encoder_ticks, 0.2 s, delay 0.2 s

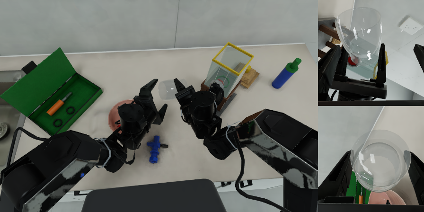R joints 34 117 -49 -59 -24 70, 459 -107 151, 93 18 -32, -22 -40 -89, 60. L joints -46 125 -61 -59 15 -113, 430 -36 169, 83 -51 -23, 41 27 87, 95. Camera 98 -2 722, 47 -4 -88, -9 -100 0
2436,3377,1493,1380,1778,2848,60,1521,3474,1349,1376,2215,761,95

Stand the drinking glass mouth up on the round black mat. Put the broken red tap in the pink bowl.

2439,3367,1485,1356,1778,2852,19,1519,3477,1358,1358,2216,759,96
